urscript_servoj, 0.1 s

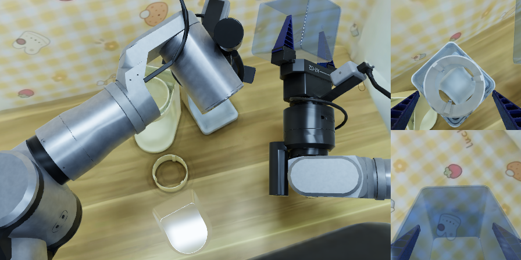R joints -36 -56 66 -113 55 91 56, 495 -308 296, 90 -37 22, -18 -79 -59, 96. L joints -94 20 -67 -68 62 67 48, 510 -126 229, 46 -29 -84, -53 -85 0, 103. Camera 155 24 867, 34 -11 -93, -31 -95 0
servoj([-0.6306, -0.9777, 1.1605, -1.9689, 0.9599, 1.5851, 0.9783]) # right
rq_move(18) # right
servoj([-1.6358, 0.3415, -1.1697, -1.1801, 1.0840, 1.1638, 0.8372]) # left
rq_move(1) # left

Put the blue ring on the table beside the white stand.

servoj([-0.5941, -0.9635, 1.1145, -1.9685, 0.9813, 1.5557, 0.9592]) # right
rq_move(62) # right
servoj([-1.6248, 0.2809, -1.1790, -1.0572, 1.0809, 1.1089, 0.8899]) # left
